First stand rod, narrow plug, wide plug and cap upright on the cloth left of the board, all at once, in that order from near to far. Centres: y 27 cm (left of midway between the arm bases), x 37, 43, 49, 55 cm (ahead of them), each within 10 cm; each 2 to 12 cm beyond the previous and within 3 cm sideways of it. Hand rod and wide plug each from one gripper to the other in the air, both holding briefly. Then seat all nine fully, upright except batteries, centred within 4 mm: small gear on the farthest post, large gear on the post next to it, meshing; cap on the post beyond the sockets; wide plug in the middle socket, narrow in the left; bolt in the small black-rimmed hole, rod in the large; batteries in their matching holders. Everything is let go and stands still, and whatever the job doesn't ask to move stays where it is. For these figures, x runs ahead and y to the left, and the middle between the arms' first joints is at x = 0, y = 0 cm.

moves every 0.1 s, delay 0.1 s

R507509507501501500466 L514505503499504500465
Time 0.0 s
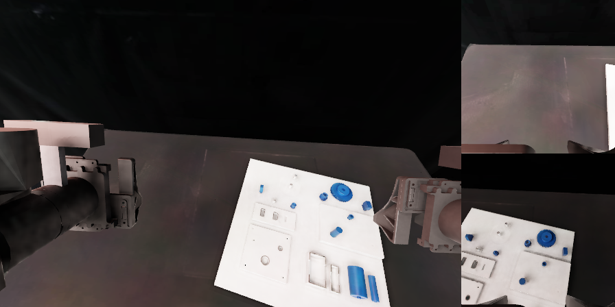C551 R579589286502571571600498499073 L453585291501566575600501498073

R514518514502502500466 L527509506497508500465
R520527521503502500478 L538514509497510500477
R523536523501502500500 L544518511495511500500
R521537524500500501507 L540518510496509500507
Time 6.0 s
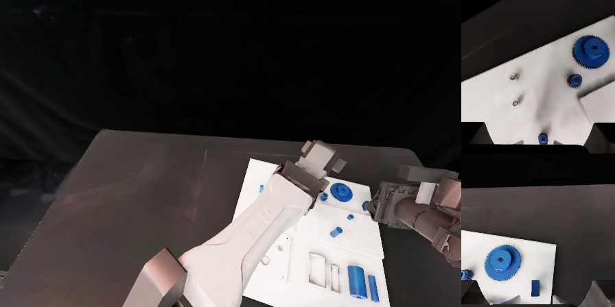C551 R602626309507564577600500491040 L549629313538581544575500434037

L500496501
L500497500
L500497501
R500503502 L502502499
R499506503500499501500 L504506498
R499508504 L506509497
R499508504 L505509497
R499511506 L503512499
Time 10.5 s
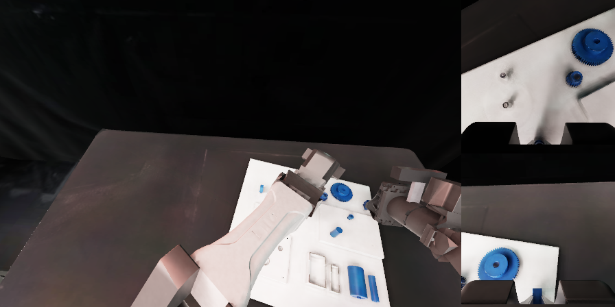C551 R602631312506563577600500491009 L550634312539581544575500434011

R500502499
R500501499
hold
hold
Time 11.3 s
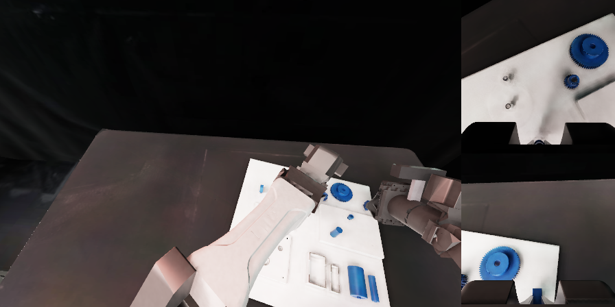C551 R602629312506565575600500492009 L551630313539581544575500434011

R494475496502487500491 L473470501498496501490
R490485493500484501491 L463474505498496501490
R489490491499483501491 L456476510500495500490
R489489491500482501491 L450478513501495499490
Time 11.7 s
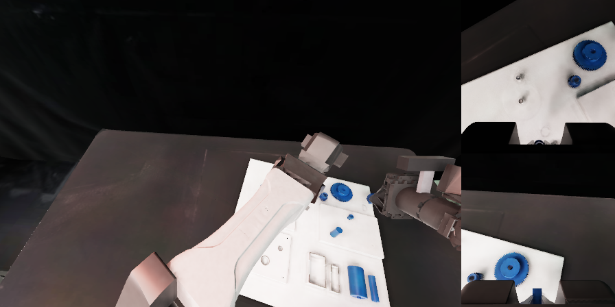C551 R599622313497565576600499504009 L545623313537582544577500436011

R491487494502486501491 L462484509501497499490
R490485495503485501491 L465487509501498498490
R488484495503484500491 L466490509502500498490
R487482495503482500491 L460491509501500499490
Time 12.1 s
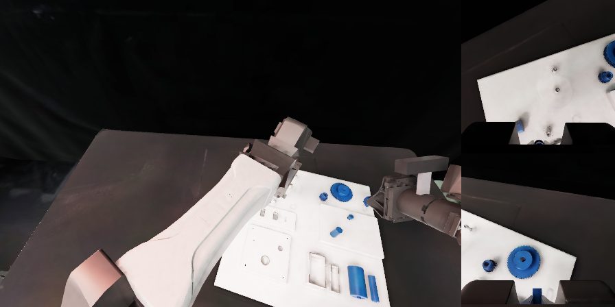C551 R596622311486566574598500519009 L531620317532582547582500443011

R490483496503486501491 L471489508502501498490
R488484495503486501491 L468487513504500497490
R486485493503485501491 L465488512504500497490
R484485492503483501491 L460490511503500498490
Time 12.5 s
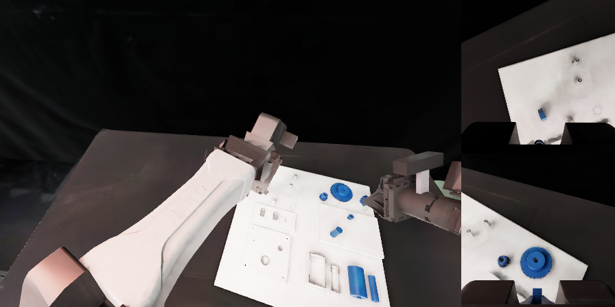C551 R593620310476566571595500532009 L521620319531583546584500445011

R487485493503486501491 L470489510504501498490
R485485494503485501491 L468490512504501498490
R483485493503484501491 L467491511504501498490
R480485492503482501491 L461492512504501498490
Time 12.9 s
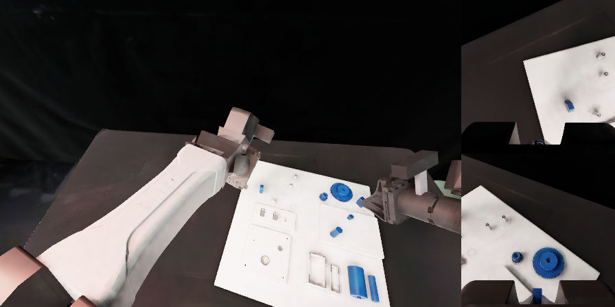C551 R589618308466566567589500545009 L509620322529583547585500448011

R484487493503486501491 L470492508504502498490
R481488493503485501491 L467492510504501498490
R478489492503483502491 L466492511504501498490
R475487492503481502491 L461493512504501498490
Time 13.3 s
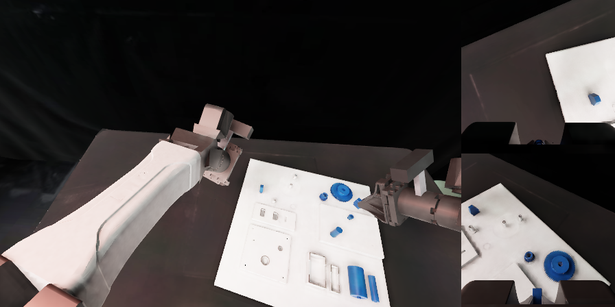C551 R586617307458566562583500556009 L498621325528583548587500450011

R480488494503485502491 L471493509504502498490
R479491493502485502491 L467494509504501498490
R478494491501484502491 L466494510504501498490
R475494490501482502491 L461495511504501499490
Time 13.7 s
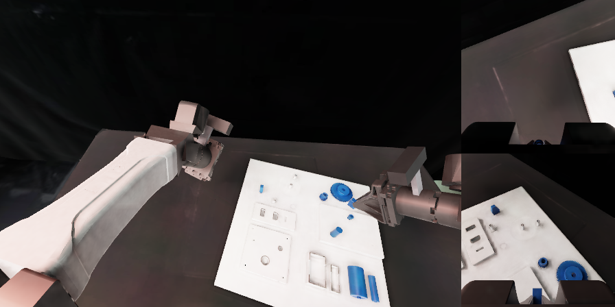C551 R580614305449565556573499568009 L487621328527583549588499453011

R480496492501485502491 L470494508504502499490
R480498492500485502491 L467496509503501499490
R480501491499484502491 L466498509503501499490
R476501490499482503491 L461499511503500499490
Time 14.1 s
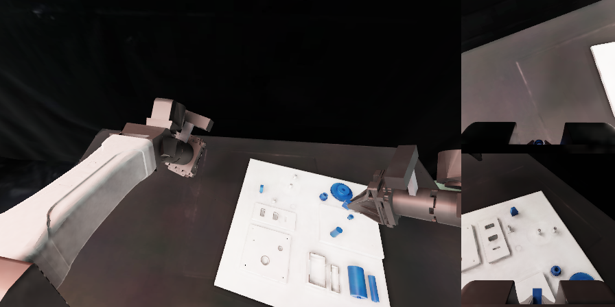C551 R575612303442565549563497578009 L476621330526583550589500455011

R480501491499486503491 L470500509503501499490
R480501491499486503491 L467503511502500499490
R480500491499485503491 L466505512502500499490
R478500491499482503491 L461508514502500499490
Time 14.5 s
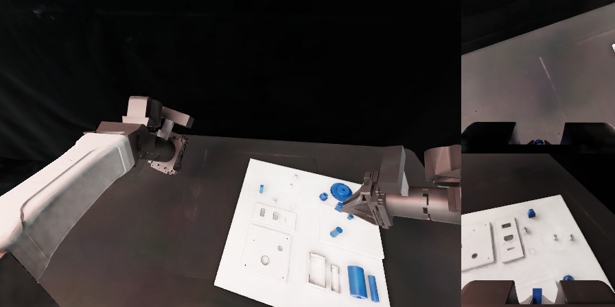C551 R570612301436566540551498586009 L464621333524582552591500458011

R482501492499486503491 L471511510
R479501489499483503491 L470520509500500500490
R477501488499481503491 L474525509
R479501490499483503491 L480522509
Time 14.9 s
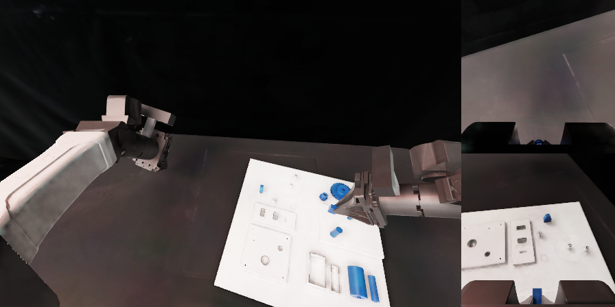C551 R565612300430566529537498593009 L453623335522582553592500462011

R478501489499481503491 L489525508
R479502488499481503491 L494524507502502499490
R481501490499482503491 L497522506503502499490
R481502489499482503491 L499521503
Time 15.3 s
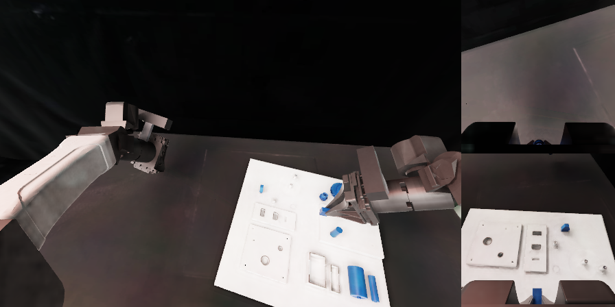C551 R559612298426566515519498598009 L451628337522582553592500461011

R483502489498482503491 L498519500
R485502490499483503491 L498515500
R488501492499487503491 L498513500
R489502491499489503491 L498513499
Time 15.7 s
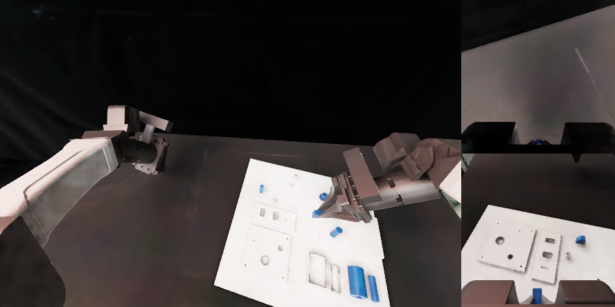C551 R555612296425566502501499600009 L451630337522581554592501461011

R489501492499490503491 L498513498
R489502494499489503491 L498513498
R488503495499489503491 L498509498
R491503496499491502491 L499504500
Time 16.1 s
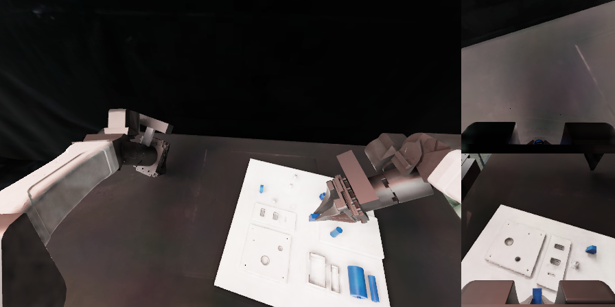C551 R552612295425566493490499600009 L450633337524581554592500460011

R494503496499495502491
R497502497499498502491 L500497502
R499502499 L500498501
R499502500
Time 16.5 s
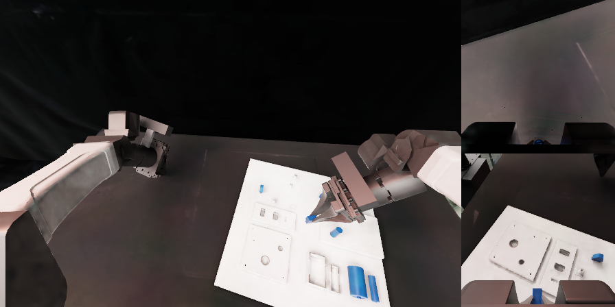C551 R551612293425565488484500599009 L450633337524581553591500460011

R499502500
R499502501
R499502501
R499502501
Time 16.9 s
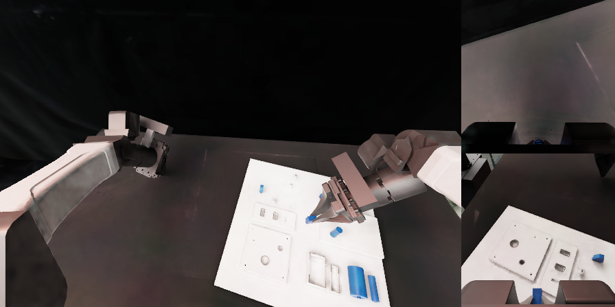C551 R551612293425565488484500599009 L450633337524581553591500460011

hold
hold
hold
hold
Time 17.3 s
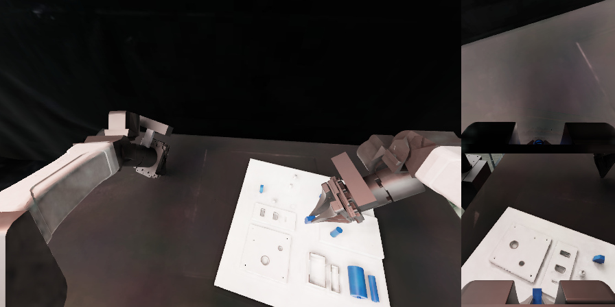C551 R550612293424564488484500599009 L450633337524581553591500460011

hold
L500501500
L500504500
L500506500
L500508500
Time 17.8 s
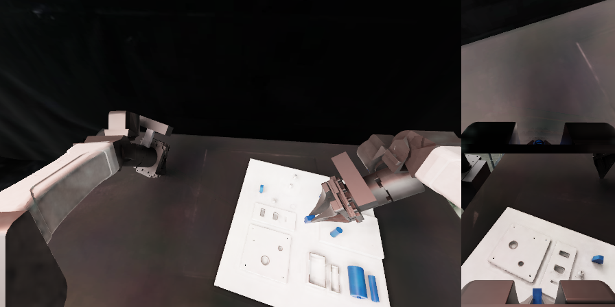C551 R550612294424564488484499599009 L450633337524581554591500460011

L500511499
L500512498
L500512498
L500511498
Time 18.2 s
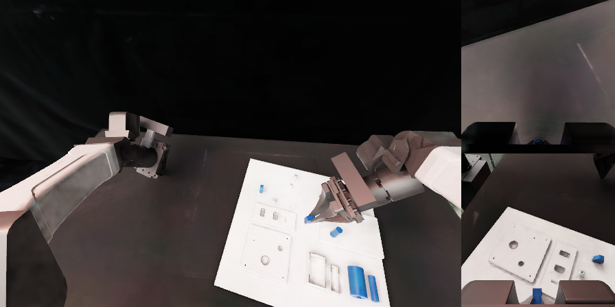C551 R550613294424564488484500599009 L450634337524580554591500460011

L500510498
L500510498
L500510497
L500509497
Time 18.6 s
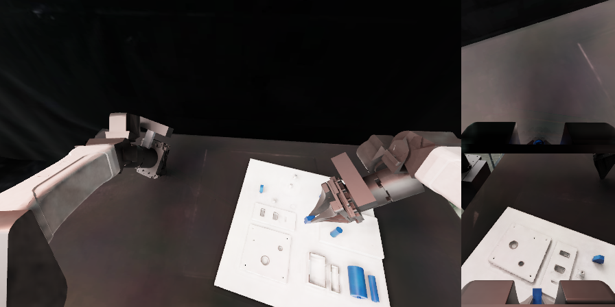C551 R550613294424564488484500599009 L450635338524580555591500460011

L500506498
L500502500
hold
hold
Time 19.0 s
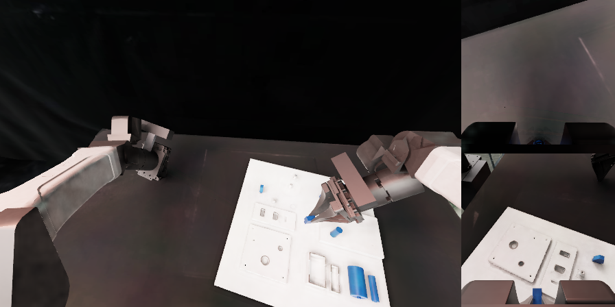C551 R550613294424564488484500599009 L450637337524581553591500460011

L500496501501500500540
L500492502502500500540
L500478503505500500536
L500464505508500500515
L505453501509504499500
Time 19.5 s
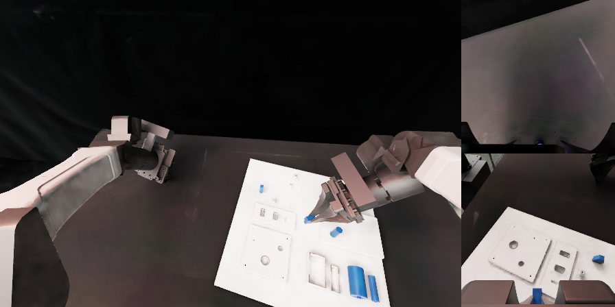C551 R550613294424564488484500599009 L450637337524581554591500460052

L510442498511508498500
L523441490513514496486
L533448482513518495487
L530464483509516496500
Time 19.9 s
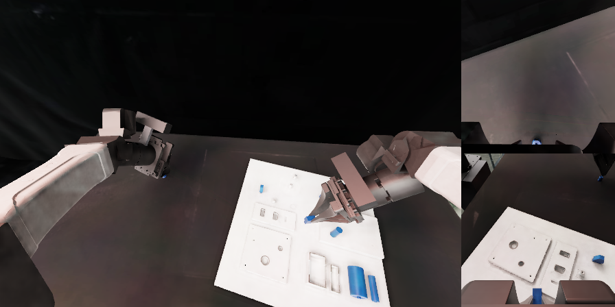C551 R550613294424564488484500599009 L452627336529576558589501454037

L535472484509516495505
L541475484510517495500
L543475479510517494500
L546470480511517494500
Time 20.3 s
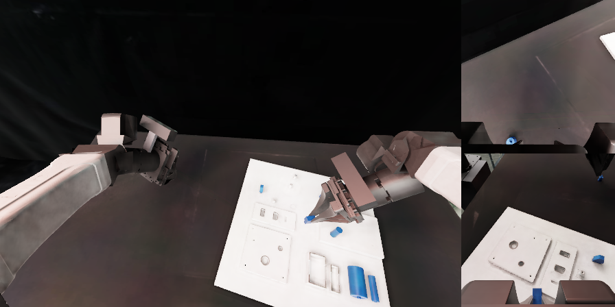C551 R550613294424564488484500599009 L461625329540573556582499443039

L546466484513516493500
L547467483513516493500
L534471489511512495500
L534474488510511495500
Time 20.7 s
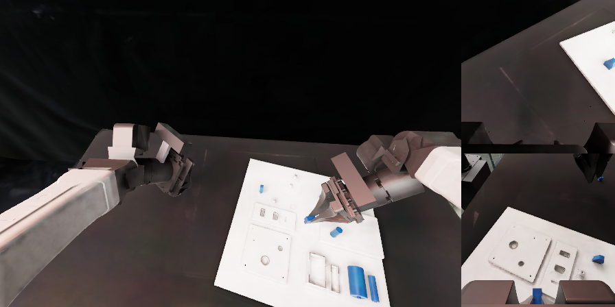C551 R550613294424564488484500599009 L474622322552567553573497431039

L536475486510511494500
L542476480509512493500
L534476485508510494500
L535475487509510493500
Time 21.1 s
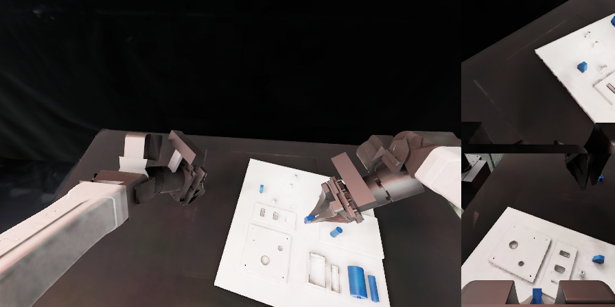C551 R550613294424564488484500599009 L484622317560563549565497424039

L536475486509510493500
L542477481509511492500
L535477485508509493500
L536476485508509492500
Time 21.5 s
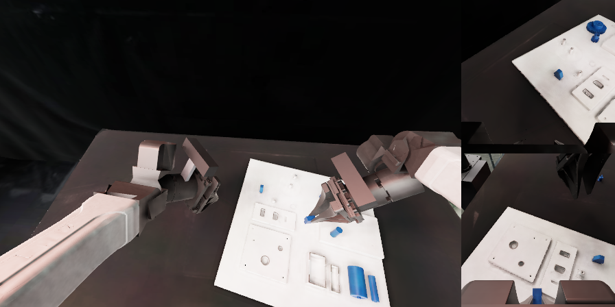C551 R550613294424564488484500599009 L494621312567558546557498418039

L536476486508509491500
L541477482508510491500
L547477479508512490500
L549477478508513489500
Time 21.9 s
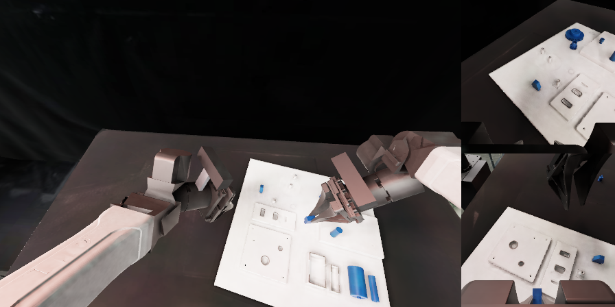C551 R550613294424564488484500599009 L505621307574553541550498413039

L548476479508512489500
L547476481508512488500
L547477481507513488500
L546479482507513488500
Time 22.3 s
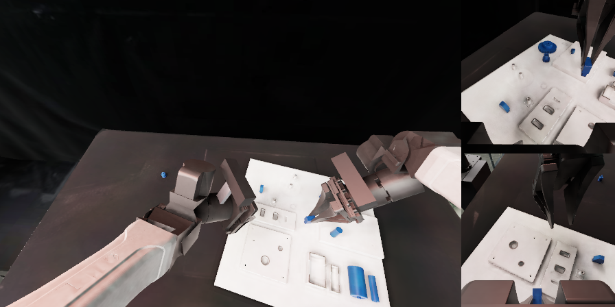C551 R550613294424564488484500599009 L519620301583545533538498407039

L533483487505510491500
L530489488503509491500
L526494488501509492500
L527495488501509493500
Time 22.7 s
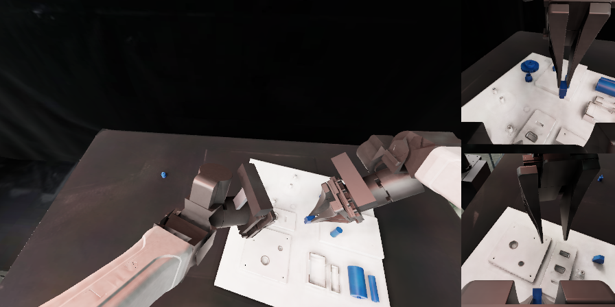C551 R550613294424564488484500599009 L529616298589536527528501404039

L526495486500509493500
L520492489501508494500
L517490492501506495500
L515490494501505496500
